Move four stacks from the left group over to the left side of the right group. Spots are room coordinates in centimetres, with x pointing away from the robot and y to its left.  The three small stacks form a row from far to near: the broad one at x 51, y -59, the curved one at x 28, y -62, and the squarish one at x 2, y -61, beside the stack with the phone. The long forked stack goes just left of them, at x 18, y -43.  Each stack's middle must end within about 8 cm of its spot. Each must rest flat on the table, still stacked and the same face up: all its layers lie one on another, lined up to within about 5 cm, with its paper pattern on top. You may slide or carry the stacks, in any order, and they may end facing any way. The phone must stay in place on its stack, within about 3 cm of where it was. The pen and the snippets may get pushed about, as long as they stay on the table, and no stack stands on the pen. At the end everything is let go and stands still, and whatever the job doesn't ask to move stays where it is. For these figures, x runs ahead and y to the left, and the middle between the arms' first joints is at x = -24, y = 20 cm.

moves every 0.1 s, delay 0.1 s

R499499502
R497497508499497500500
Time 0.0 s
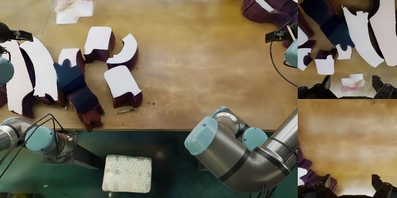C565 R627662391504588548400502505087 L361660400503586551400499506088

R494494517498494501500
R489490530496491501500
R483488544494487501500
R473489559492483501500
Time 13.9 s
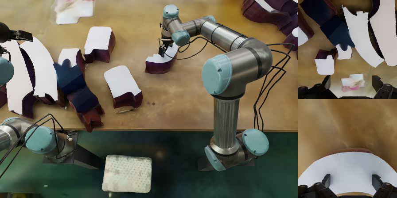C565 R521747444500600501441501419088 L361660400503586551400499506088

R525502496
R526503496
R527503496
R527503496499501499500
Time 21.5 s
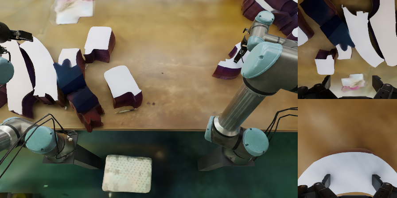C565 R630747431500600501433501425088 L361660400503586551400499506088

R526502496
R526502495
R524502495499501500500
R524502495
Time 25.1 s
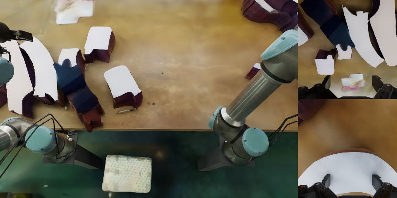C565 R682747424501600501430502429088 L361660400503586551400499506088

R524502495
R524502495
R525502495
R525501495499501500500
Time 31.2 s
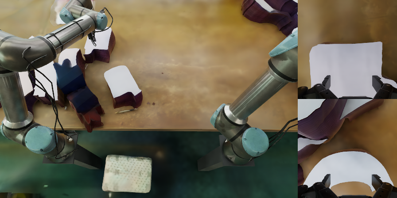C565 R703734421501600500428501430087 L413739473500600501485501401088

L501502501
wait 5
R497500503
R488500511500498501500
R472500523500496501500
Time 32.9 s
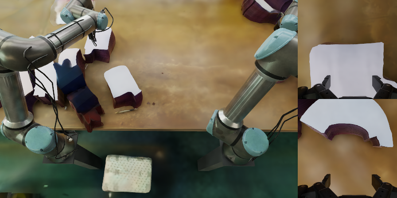C565 R668735446500600500443500418087 L413740473500600501485501401088

R361502545500483500500
R395501531500487500500
R365502530500484500500
R396501521500488500500
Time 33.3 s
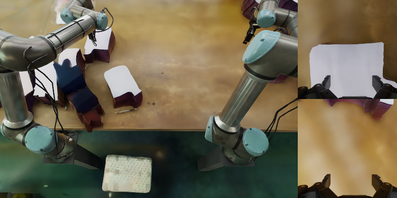C565 R638735458500600500454500411087 L413740473500600501485501401088

R361502518500484500500
R392501511500487500500
R356502505500483500500
R389501501500487500500
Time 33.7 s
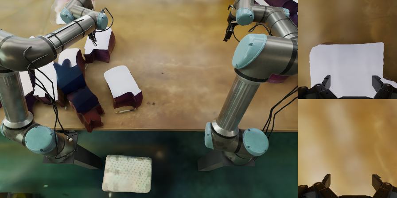C565 R609736464500600500465500406087 L413740473500600501485501401088

R354502491500483500500
R387502491500487500500
R353502477500483500500
R386502480500487500500
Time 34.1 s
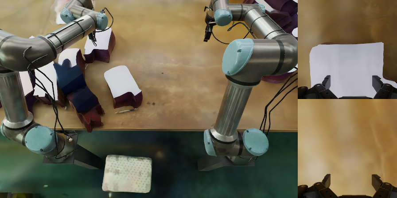C565 R578736464500600500477500403087 L413740473500600501485501401088

R355502464500483500500
R389502469500487500500
R361503451500483500500
R394502460500487500500
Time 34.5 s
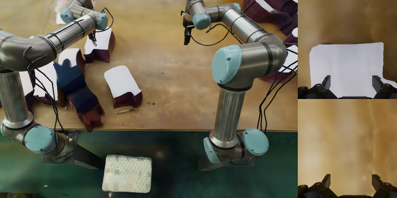C565 R547737459500600500489500401087 L413740473500600501485501401088

R369503440500484500500
R401502452500488500500
R379503432501485500500
R409502446501488500500
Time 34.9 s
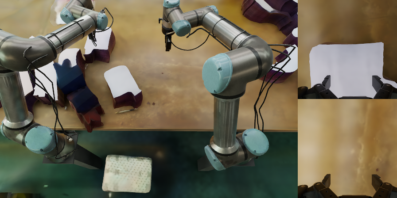C565 R518738448500600500501500400087 L413740473500600501485501401088

R391502426501486500500
R418502442500489500500
R404502424500487500500
R397503410500485500500
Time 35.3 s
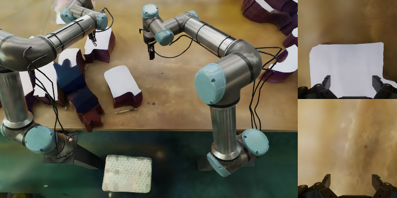C565 R493738434500600501512501401087 L413740473500600501485501401088

R417502424500488500500
R416502415500487500500
R422502414500487500500
R427503414500488500500
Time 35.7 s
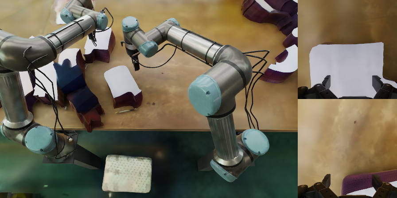C565 R471739415500600501523501403087 L413740473500600501485501401088

R438502422500489500500
R454502439500492500500
R470501459500495500500
R483501476500497500500
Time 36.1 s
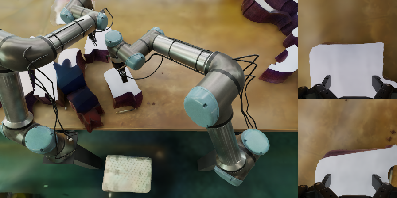C565 R455739397500600500532501405087 L413740473500600501485501401088

R491500487
R495500494
R498500497
hold
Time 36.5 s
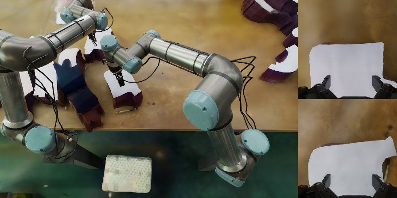C565 R452739393500600500533501406087 L413740473500600501485501401088

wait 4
R500503502 L500503501
R500505502 L500505502
R500507503500499500500 L500508502
R500508504 L500510503
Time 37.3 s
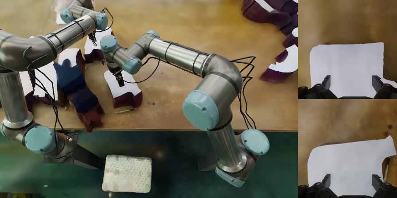C565 R451740393500600500534501406087 L413740473500600501485501401088

R500509504 L500511503
R500509504 L499511502
R500508503 L499510502
R501507503500499500500 L499510502
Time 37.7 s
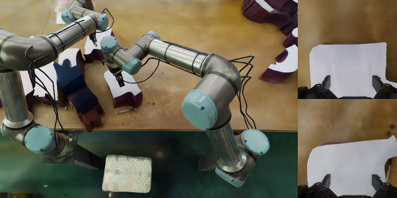C565 R451742393500600500534501406087 L413742474500600501485501401088

R501507503 L499509502
R501505502 L499508501
R501505502 L499507501
R501505502 L499507500
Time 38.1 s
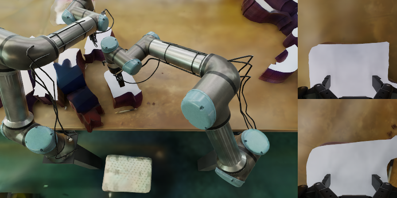C565 R451743394500600500535501406087 L413743474500600501485501401088

R500505501 L499507500
R500505501 L499507500
R500505501 L499507500
R501505501 L499507500
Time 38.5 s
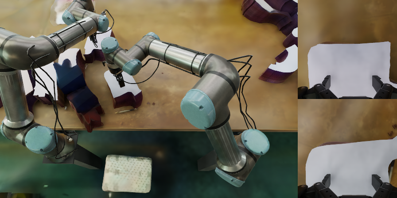C565 R451744394500600500535501406087 L413744475500600501485501401088

R501505501 L499507500
R501505501 L499507500
R501505501 L499507500
R501505501 L500506500
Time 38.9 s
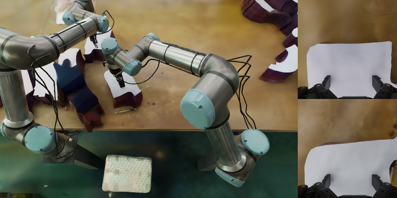C565 R451745394500600500535501406087 L413745475500600501485501401088

R501505500 L500506499
R500504500 L500506499
R500503500 L500505499
R500502501 L500505500
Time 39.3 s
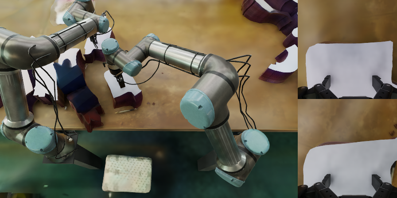C565 R451746394500600500535501406087 L413746475500600501485501401088

R500502501 L500504500
L500503500
L500503500
L500502500
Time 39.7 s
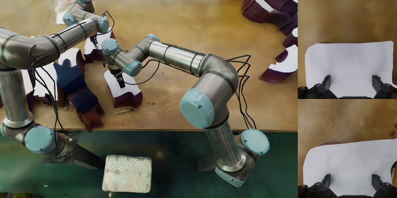C565 R451746394500600500535501406087 L413747475500600501485501401088

L500502500
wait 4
L499501500
L499502499
L500503499
L500503499
L500503499
L500502499
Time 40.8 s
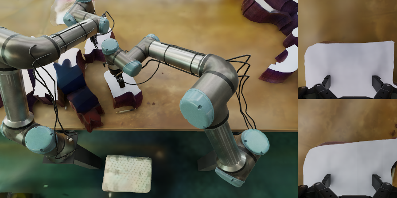C565 R451747394499600501535501406088 L413747475500600501485501401088

L499502499
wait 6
R501501500 L499502499
L499502499
L500502499
hold
hold
hold
hold
hold
R501504500 L499504499
R501504500 L499504499
R501504500 L499504499
R501504500 L499504499
R503504501 L500504499
R505504501 L502504498
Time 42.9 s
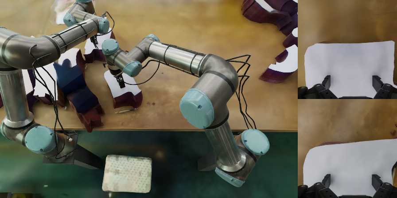C565 R451747394499600501535501406088 L413748475500600501485501401088

R510504503 L504503497
R515504505 L507503496
R520503507 L511503494
R523504508500501499500 L513503493
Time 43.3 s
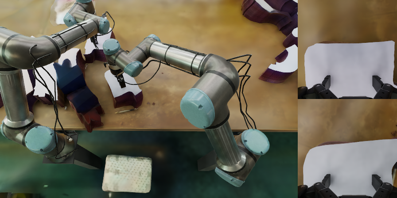C565 R452747395499600501535502406088 L414748475500600502485502401088

R525503509 L515503492
R525503509 L514503492
R526503509499502499500 L514503492
R526503509 L514502491
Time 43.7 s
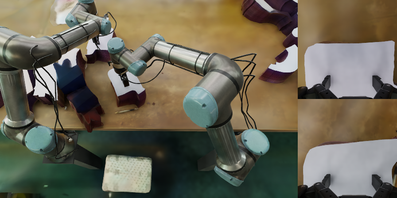C565 R457747397498600501535502406088 L417748474500600502485502401088

R527503509 L515502491
R526503509 L515502491
R526503509500502499500 L515502491
R526503509 L515502492
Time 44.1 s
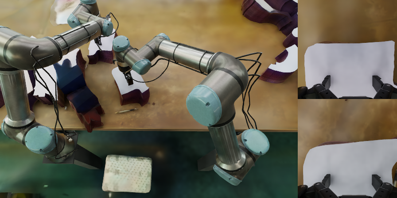C565 R463747399498600501534502406088 L420748473500600502485502401088

R527504509 L515502492
R525504508 L514502492
R526503508499502498500 L514502492
R526503508 L514502492
